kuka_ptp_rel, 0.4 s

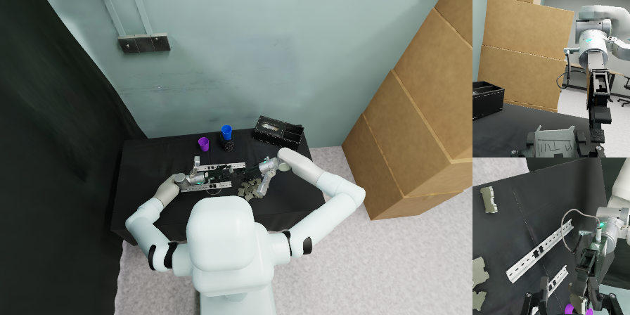R joints 89 61 -104 -100 -5 -43 22, 389 -66 205, 2 83 -55, 25 53 81, 46. L joints -48 33 75 -66 -73 -18 -57, 444 -24 186, 8 -99 11, -97 -6 23, 47. Camera -177 -25 1336, 52 -3 -85, -10 -100 -2

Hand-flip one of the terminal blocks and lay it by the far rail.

R: PTP_REL {A1 3.24, A2 -4.68, A3 -2.64, A4 -3.04, A5 -1.47, A6 10.08, A7 12.10}
R: GRIP(46.7)
L: PTP_REL {A1 -7.91, A2 -6.84, A3 5.05, A4 9.73, A5 8.78, A6 6.34, A7 1.60}
L: GRIP(35.7)
